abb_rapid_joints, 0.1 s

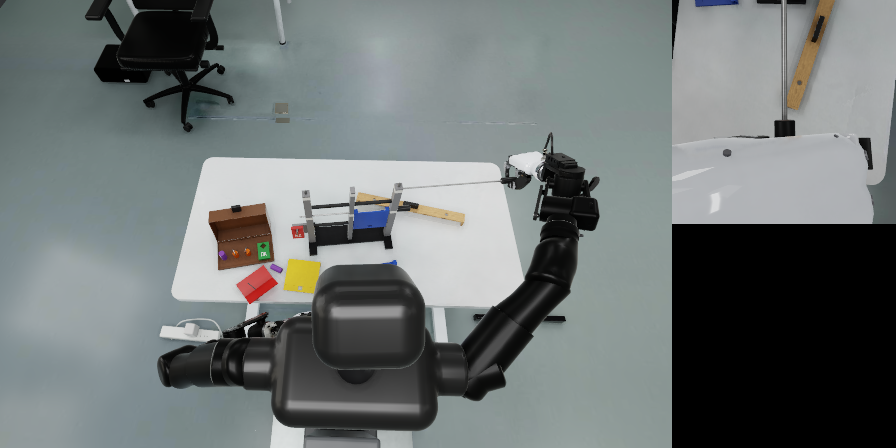R joints 112 -43 -63 34 -49 24 30, 538 -455 298, 0 33 -94, 99 11 4, 18, tips -54 118 196, -56 174 188, -64 128 153, -84 130 144, -104 131 134. L joints -1 31 -29 -101 4 15 13, 221 52 -2, 59 -80 10, 16 0 -99, 32, tips 38 125 192, 44 183 195, 56 130 159, 76 134 150, 96 137 141. Camera -93 30 1190, 47 2 -88, 3 -100 -1
T_ROB_R: MoveAbsJ [111.7,-43.4,-63.2,33.9,-49.1,24.5,30.3], vmax, fine, tool0;
T_ROB_R: g_MoveTo 17.5;
T_ROB_R: Set_thumb [-54.0,118.4,195.9];
T_ROB_R: Set_index [-55.9,173.7,187.6];
T_ROB_R: Set_middle [-63.5,128.3,152.6];
T_ROB_R: Set_ring [-84.0,130.5,144.3];
T_ROB_R: Set_little [-103.5,130.9,133.9];
T_ROB_L: MoveAbsJ [-0.6,31.1,-28.6,-101.3,4.5,15.2,12.6], vmax, fine, tool0;
T_ROB_L: g_MoveTo 31.9;
T_ROB_L: Set_thumb [38.5,124.6,192.2];
T_ROB_L: Set_index [43.6,183.5,194.5];
T_ROB_L: Set_middle [55.6,130.4,159.0];
T_ROB_L: Set_ring [75.7,134.3,150.1];
T_ROB_L: Set_little [95.6,137.5,141.0];

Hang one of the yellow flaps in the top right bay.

T_ROB_R: g_MoveTo 0.0;
T_ROB_R: Set_thumb [-53.8,117.9,196.0];
T_ROB_R: Set_index [-55.9,173.4,187.7];
T_ROB_L: MoveAbsJ [-1.9,29.5,-28.7,-100.5,4.2,16.2,13.3], vmax, fine, tool0;
T_ROB_L: g_MoveTo 32.7;
T_ROB_L: Set_thumb [38.5,125.1,192.1];
T_ROB_L: Set_index [43.7,183.2,194.6];
